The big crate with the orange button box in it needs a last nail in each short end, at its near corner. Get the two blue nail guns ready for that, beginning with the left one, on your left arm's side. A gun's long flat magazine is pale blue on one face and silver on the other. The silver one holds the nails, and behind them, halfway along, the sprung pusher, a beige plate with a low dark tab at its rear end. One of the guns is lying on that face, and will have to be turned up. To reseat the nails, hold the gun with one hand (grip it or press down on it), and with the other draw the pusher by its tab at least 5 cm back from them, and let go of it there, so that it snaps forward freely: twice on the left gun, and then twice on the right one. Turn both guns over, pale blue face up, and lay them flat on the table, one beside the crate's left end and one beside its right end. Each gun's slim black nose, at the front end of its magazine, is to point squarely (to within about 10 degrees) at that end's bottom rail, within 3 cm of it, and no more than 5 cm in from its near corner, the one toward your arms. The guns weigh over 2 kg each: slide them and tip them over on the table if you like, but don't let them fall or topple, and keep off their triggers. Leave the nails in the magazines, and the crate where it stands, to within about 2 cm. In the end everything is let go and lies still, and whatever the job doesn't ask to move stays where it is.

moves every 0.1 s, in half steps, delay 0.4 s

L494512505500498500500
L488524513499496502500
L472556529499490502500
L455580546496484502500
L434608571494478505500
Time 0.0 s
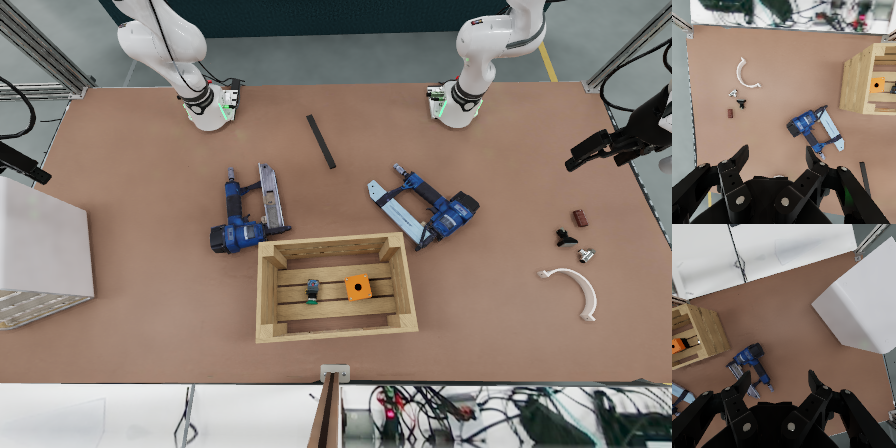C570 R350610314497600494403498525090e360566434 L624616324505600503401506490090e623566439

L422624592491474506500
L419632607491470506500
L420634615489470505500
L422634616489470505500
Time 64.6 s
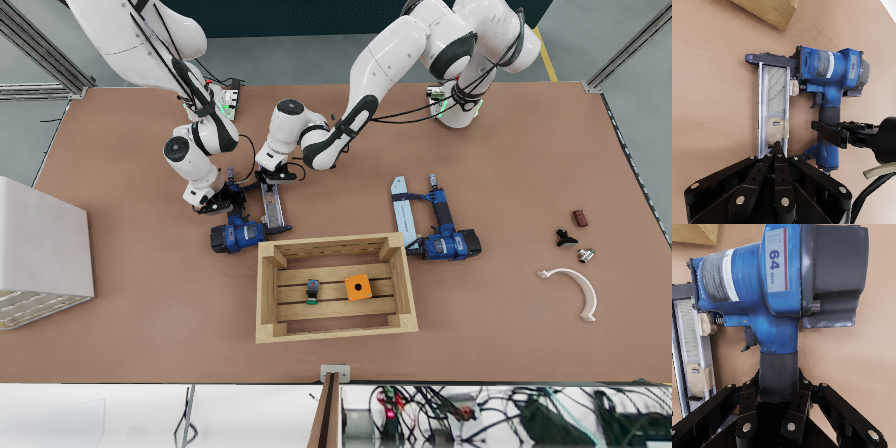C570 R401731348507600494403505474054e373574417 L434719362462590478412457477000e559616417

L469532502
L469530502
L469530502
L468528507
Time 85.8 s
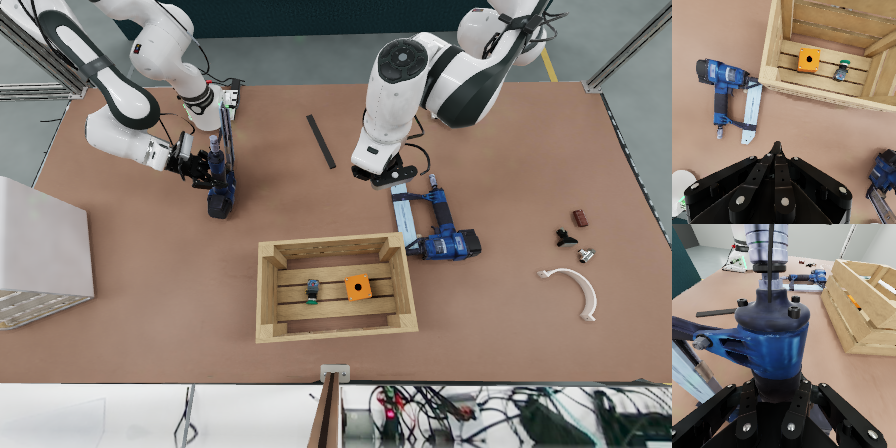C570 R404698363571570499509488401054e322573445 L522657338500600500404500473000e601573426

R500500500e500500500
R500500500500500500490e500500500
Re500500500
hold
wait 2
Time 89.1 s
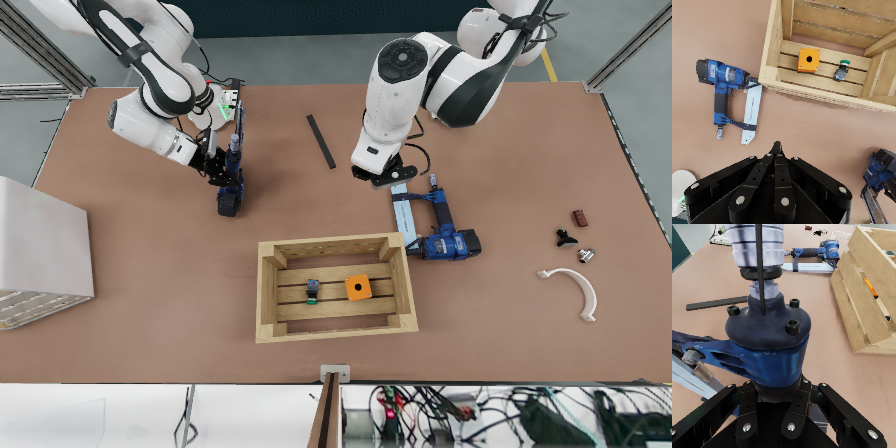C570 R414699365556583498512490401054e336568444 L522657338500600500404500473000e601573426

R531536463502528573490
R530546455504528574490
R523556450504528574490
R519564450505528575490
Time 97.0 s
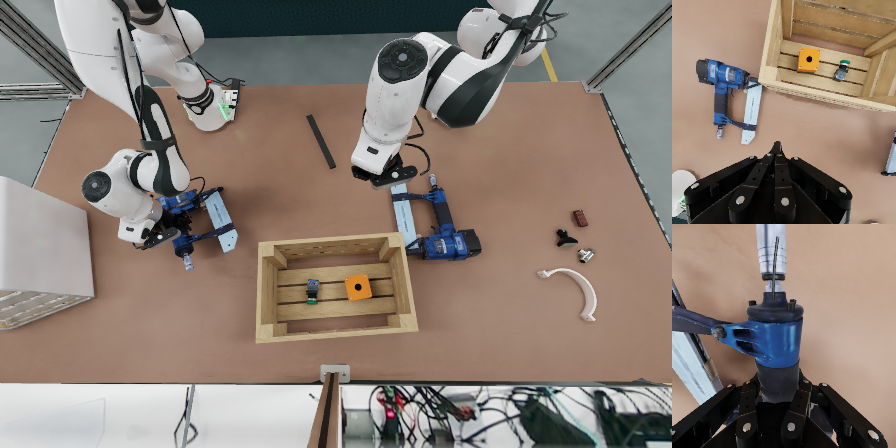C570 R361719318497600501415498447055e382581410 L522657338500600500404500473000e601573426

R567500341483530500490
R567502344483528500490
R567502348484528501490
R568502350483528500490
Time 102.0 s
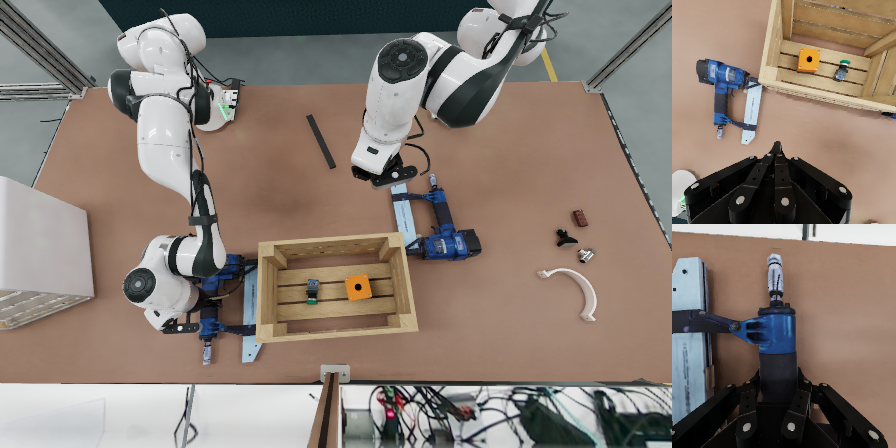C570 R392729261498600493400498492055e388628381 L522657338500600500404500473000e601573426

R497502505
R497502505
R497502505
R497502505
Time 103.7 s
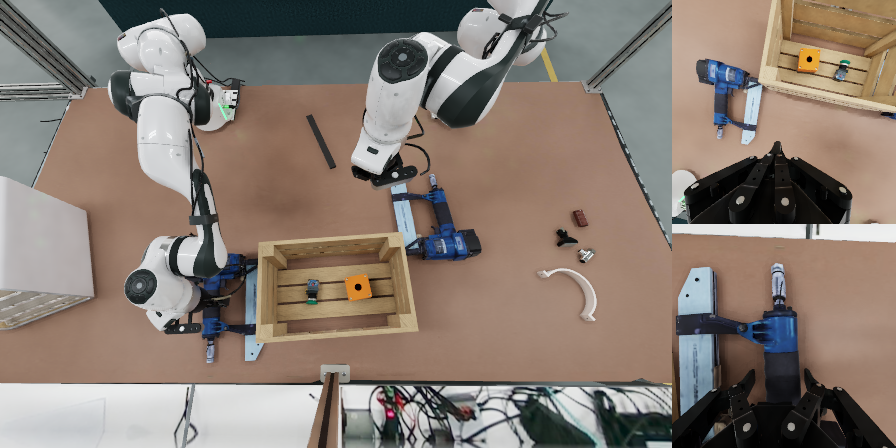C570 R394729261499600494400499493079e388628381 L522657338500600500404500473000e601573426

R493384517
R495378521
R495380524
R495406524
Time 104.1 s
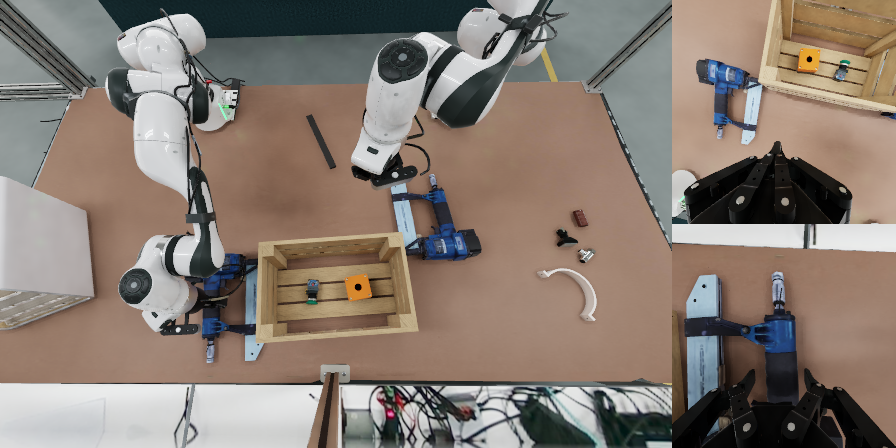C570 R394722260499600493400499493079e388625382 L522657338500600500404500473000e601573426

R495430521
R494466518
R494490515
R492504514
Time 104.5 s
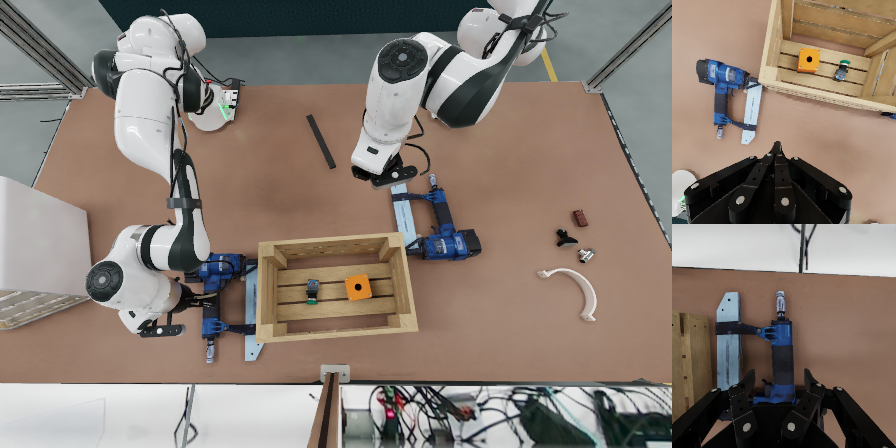C570 R394703260500600493400499492079e387617384 L522657338500600500404500473000e601573426

R493506513
R496502509
R499498504
R500494500
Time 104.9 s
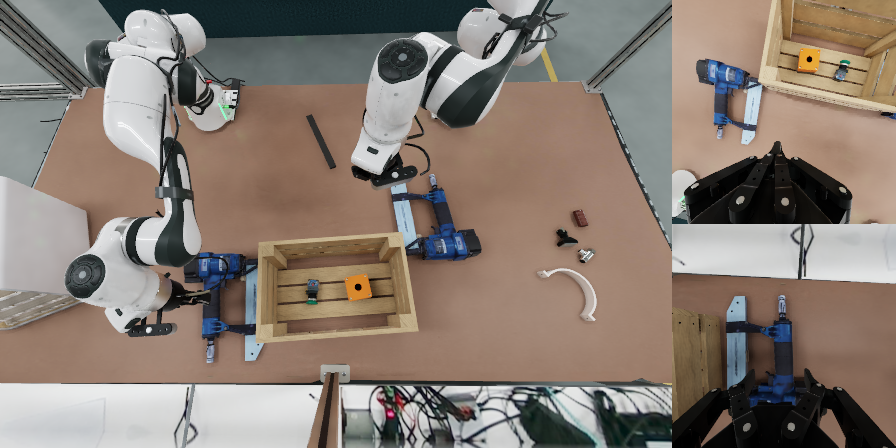C570 R394698261500600493400499492079e387614385 L522657338500600500404500473000e601573426

R500494497
R500496497
hold
hold
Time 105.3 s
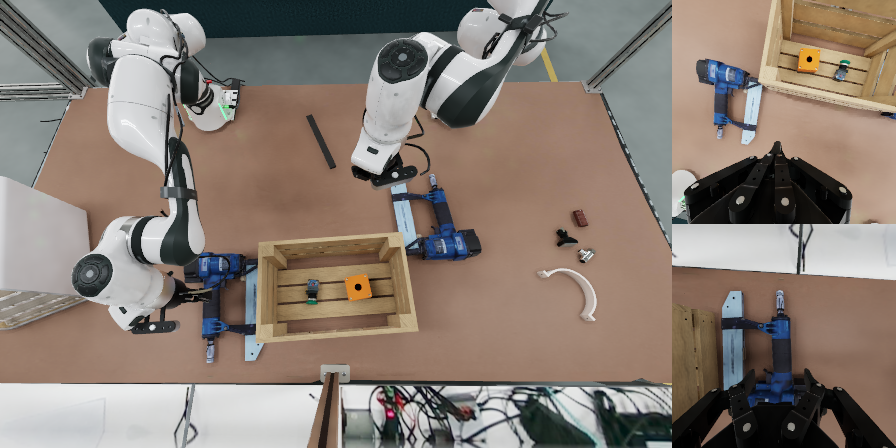C570 R394699263498600494400497492079e388613386 L522657338500600500404500473000e601573426

hold
hold
hold
hold
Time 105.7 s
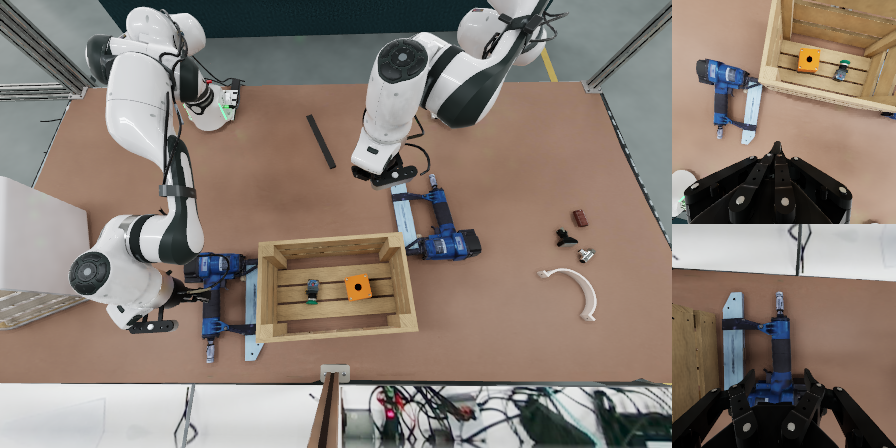C570 R393698263498600493400497492079e388612386 L522657338500600500404500473000e601573426

hold
hold
hold
hold
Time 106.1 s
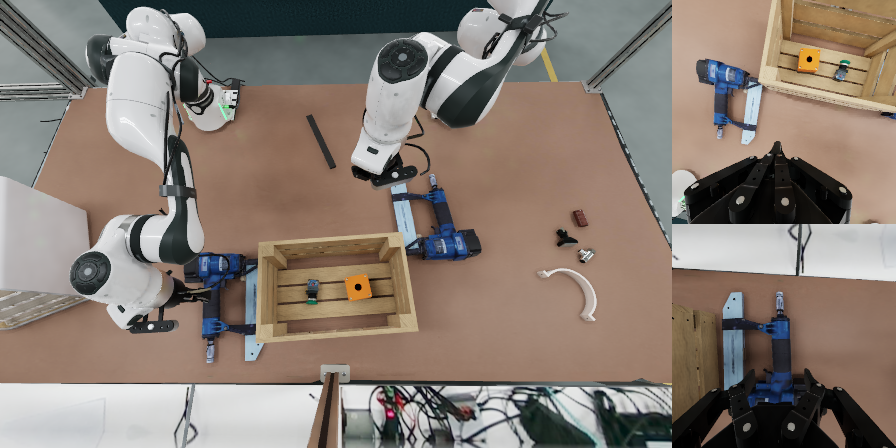C570 R393698263498600493400497492079e388612386 L522657338500600500404500473000e601573426

hold
hold
hold
hold
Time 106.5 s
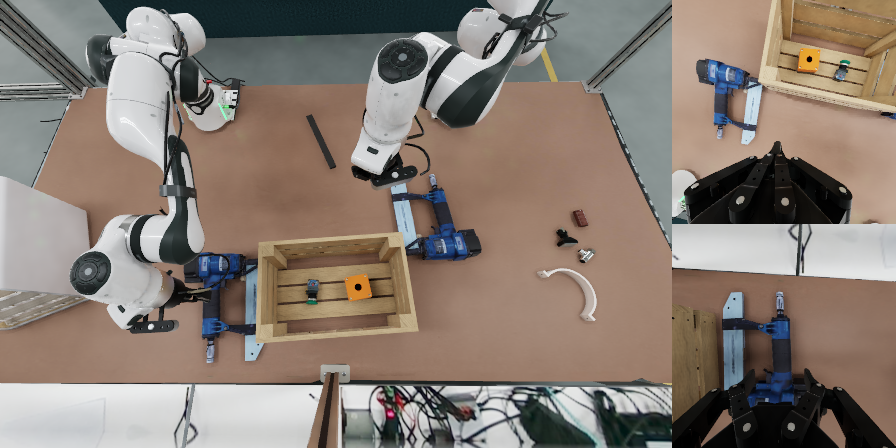C570 R393698263498600493400497492079e388612386 L522657338500600500404500473000e601573426

hold
hold
hold
hold
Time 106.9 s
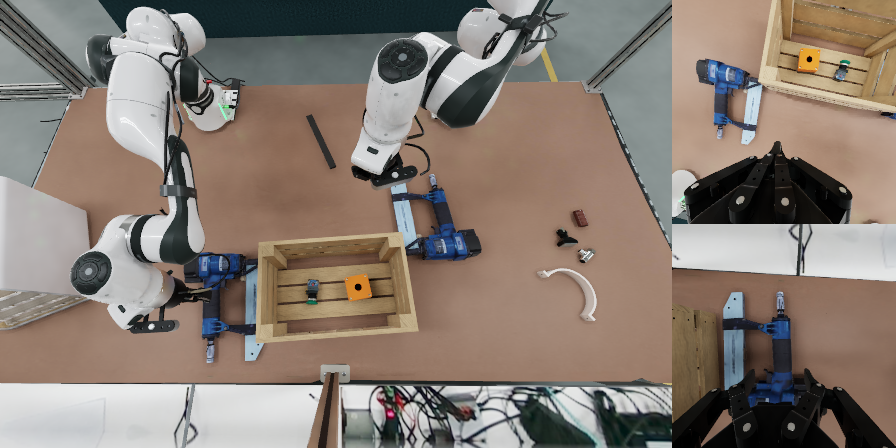C570 R394698263498600493400498492079e388612386 L522657338500600500404500473000e601573426

done
